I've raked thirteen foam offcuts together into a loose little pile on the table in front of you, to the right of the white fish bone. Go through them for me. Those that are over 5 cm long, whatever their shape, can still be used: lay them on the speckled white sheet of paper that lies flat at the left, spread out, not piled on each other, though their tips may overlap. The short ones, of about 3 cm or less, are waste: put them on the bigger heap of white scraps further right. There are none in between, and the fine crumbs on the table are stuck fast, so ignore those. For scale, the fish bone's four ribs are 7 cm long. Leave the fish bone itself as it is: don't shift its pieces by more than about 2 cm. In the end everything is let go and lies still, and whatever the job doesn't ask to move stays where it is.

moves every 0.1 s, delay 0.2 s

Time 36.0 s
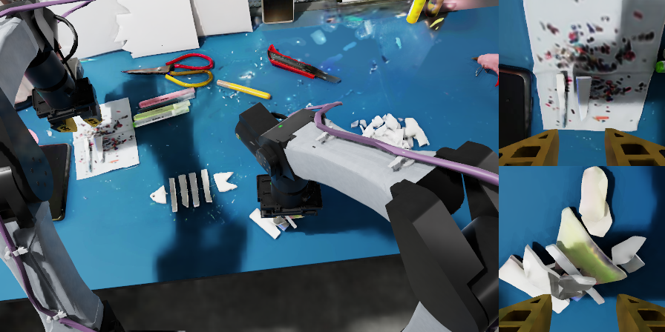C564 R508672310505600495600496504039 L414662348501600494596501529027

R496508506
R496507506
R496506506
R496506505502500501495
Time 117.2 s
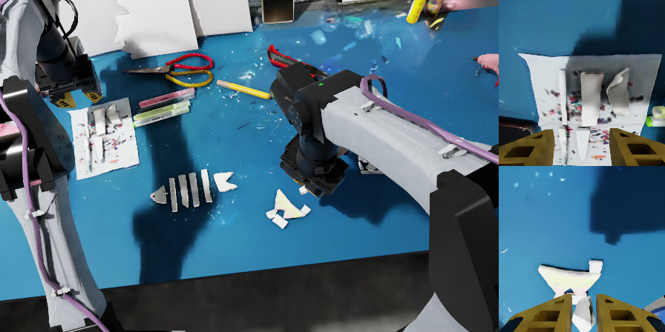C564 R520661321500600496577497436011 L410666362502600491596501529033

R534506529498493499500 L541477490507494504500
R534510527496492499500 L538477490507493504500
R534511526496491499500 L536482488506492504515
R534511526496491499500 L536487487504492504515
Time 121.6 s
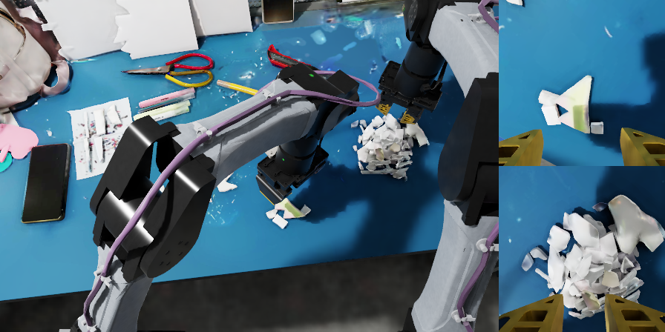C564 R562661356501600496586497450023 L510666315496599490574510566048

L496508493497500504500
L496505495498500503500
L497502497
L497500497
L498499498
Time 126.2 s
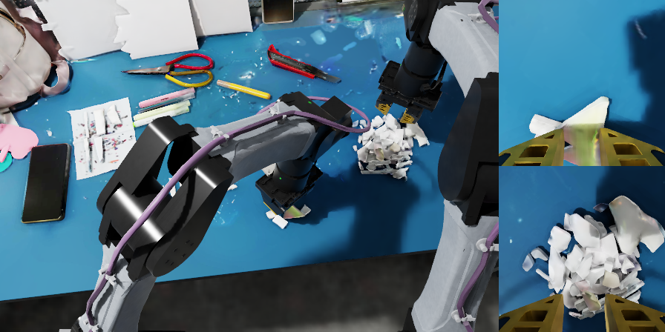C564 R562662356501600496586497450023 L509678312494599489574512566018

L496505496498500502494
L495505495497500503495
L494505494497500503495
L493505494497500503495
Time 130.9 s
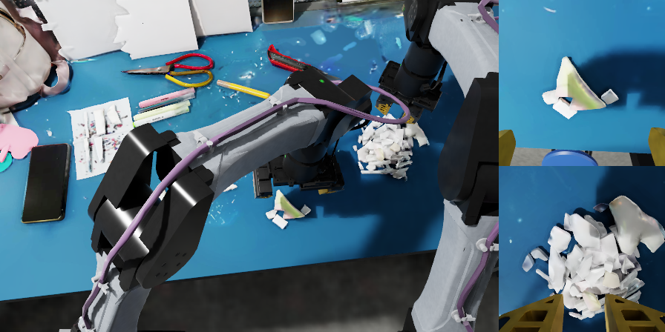C564 R562662356501600496586497450023 L511664313494599490600507506087

L501517504502532499500
L501517504502532498500
L501516504502532498500
L501514505502532497500
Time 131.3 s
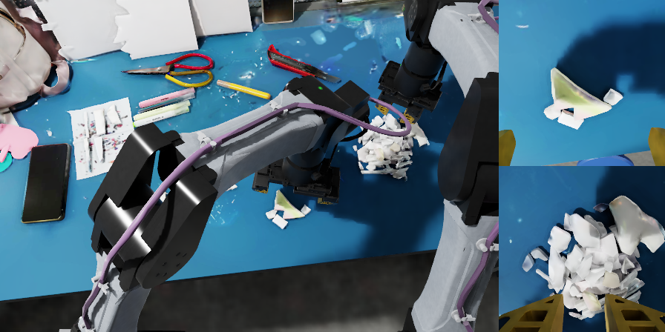C564 R562662356501600496586497450023 L510667314493599491597505478087

L502512506503532497500
L502512505503531496500
L502512505503530496500
L502512505503530496500
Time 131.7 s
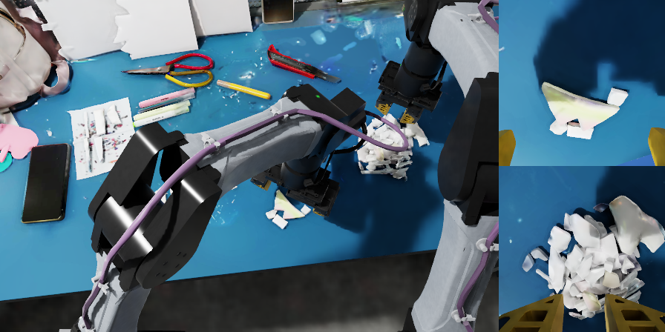C564 R562662356501600496586497450023 L510670315492599491589503454087

L503513506503522496500
L503513506503514496500
L503513506503508497500
L502514506502505497500
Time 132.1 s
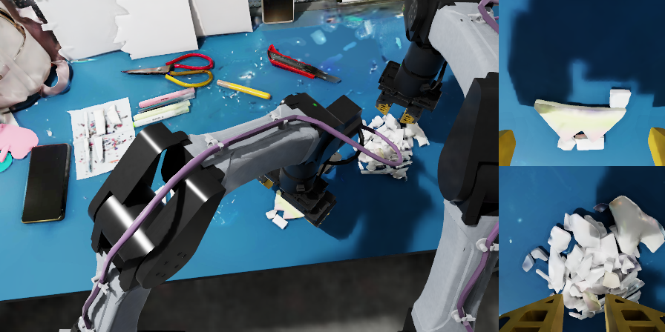C564 R562662356501600496586497450023 L510674316492599493573501432087

L502514505502503498500
L501514504502502498500
L500514503
L499515503
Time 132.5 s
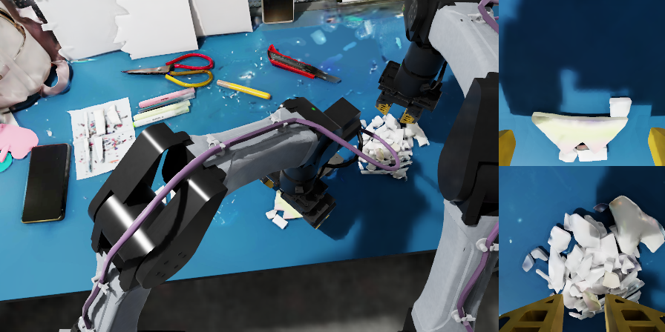C564 R562662356501600496586497450023 L510676317494600495571501429087

L500514504
L500514504
L500514504
L499513502
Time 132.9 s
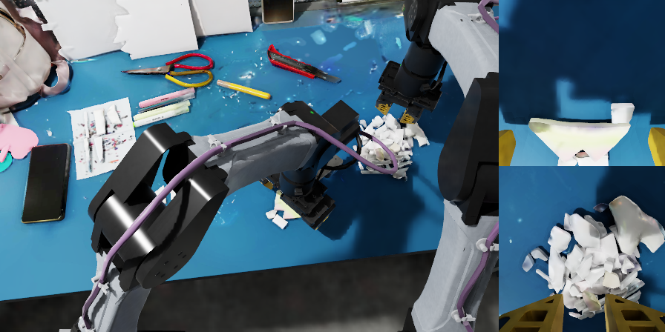C564 R562662356501600496586497450023 L510677317494600495571501429087

L498513502
L498513502
L498513502
L498512502
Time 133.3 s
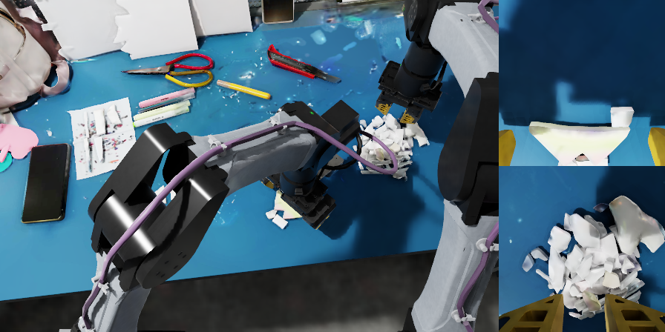C564 R562662356501600496586497450023 L511678317495600496571500429087

L498511501
L499508501
L500503501
L499503500
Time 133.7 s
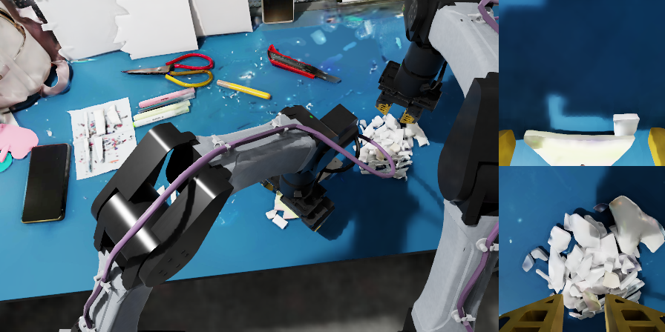C564 R562662356501600496586497450023 L511680317495600496570500428087

L499503500
L499503500
L499503500
L499503500
L499503500
L499503500
L499503500
L499503500
L499502500500500501495
L499503500500500501495
L499502500499500501492
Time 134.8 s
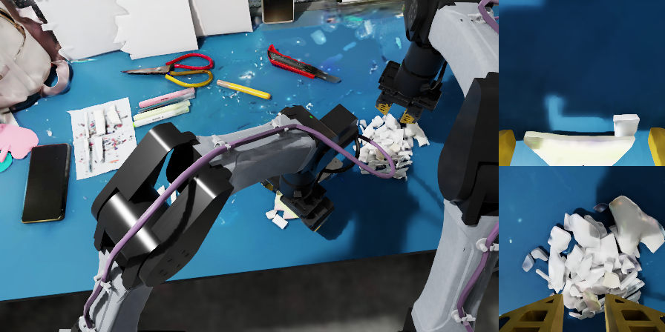C564 R562662356501600496586497450023 L511680317495600496569500428087

L498502500500500501492
L498502500500500501492
L498502500500500501492
L498502499499500501492
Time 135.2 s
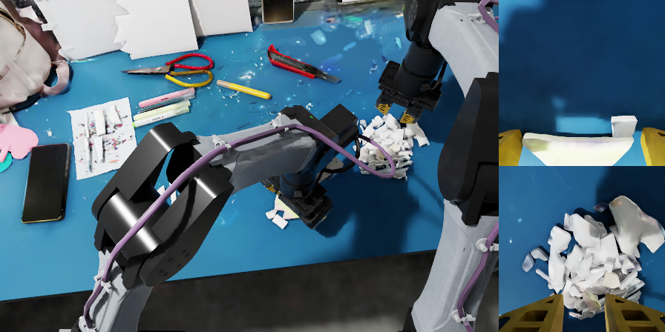C564 R562662356501600496586497450023 L511680317496600496569500428075

L498502499499500501492
L498502499499500501492
L498502499500500501495
L498502500500500501495
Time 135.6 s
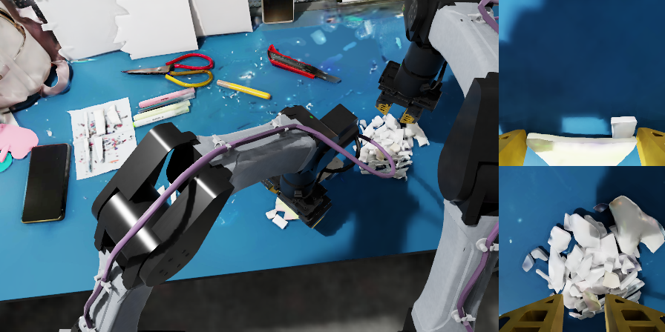C564 R562662356501600496586497450023 L511680317496600496569500428070

L498495499500500501506
L498488499
L499474500
L499460500
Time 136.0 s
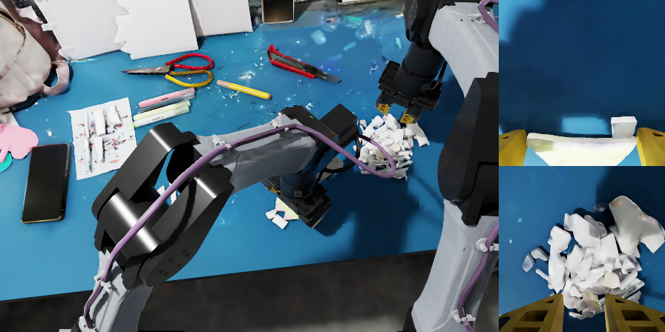C564 R562662356501600496586497450023 L511680317496600496569500428070

L499449500
L500441501
L498450499
L497459498
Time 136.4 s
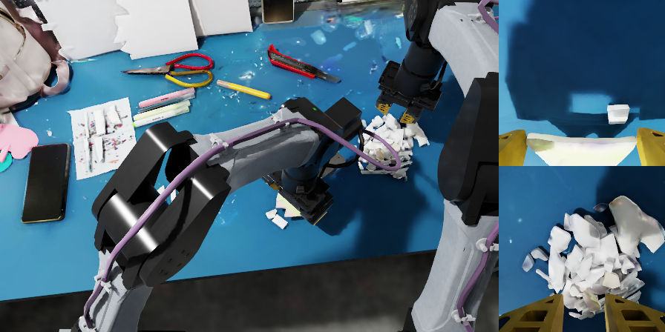C564 R562662356501600496586497450023 L512676317494600494569500428070

L496466497
L498467499
L500468501503500497500
L501468502503500497500
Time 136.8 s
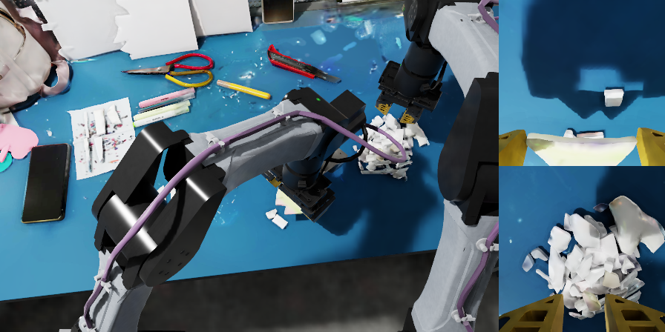C564 R562662356501600496586497450023 L511672317492599492569500428070

L501470502504500496500
L501475502504500497500
L500484500
L500495500
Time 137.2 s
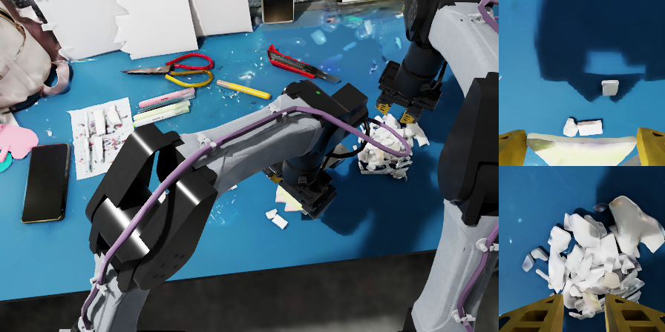C564 R562662356501600496586497450023 L511667317494600494569500428070

L500503500
L500505500
L501504500
L501504500
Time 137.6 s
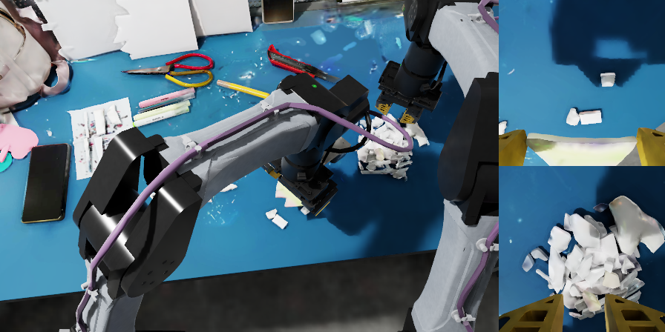C564 R562662356501600496586497450023 L511663317495600496569501428070

L501504500
L500504500
L500504500
L501504500
L501504500
L500504500
R493500494500495500500 L488504505499502500500
R486499488499490500500 L476503510499504500500
R479499481499484500500 L464503514499506500500
R473495477501481500500 L458499519501507498500
R470487478504479500500 L459492520503508496500
R471481482506478500500 L462487520504510495500
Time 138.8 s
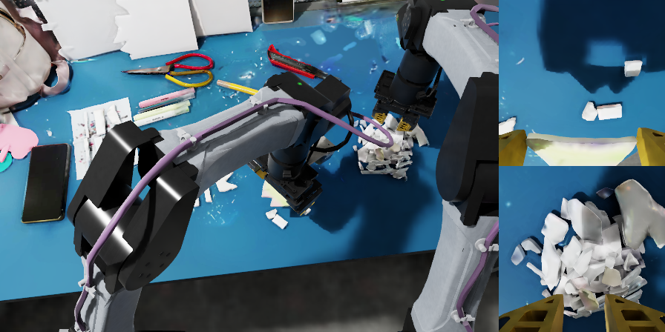C564 R559665352501600491590495456023 L503667319491599492568500426070

R473481484507478500508 L464487521505511495500
R474485482506478500508 L463490520504512496500
R474489479504479500500 L461492519503512497500
R473489479504479501500 L461492519503512497500
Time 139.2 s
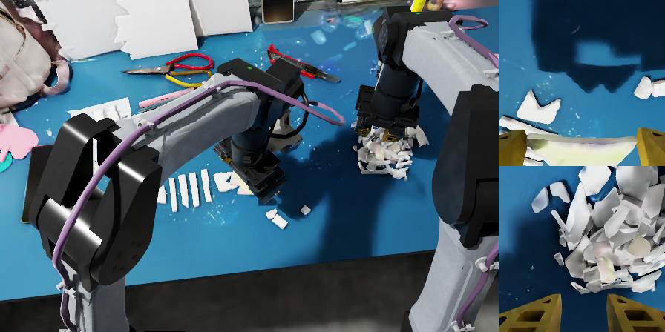C564 R550664345502600493597496475028 L489666325492599492564499423070

R473488480504479501500 L461491519504512497500
R473488479504478501500 L460491518504512497500
R474488479505478501500 L460491518504512497500
R474489478504478501500 L460491518504512497500
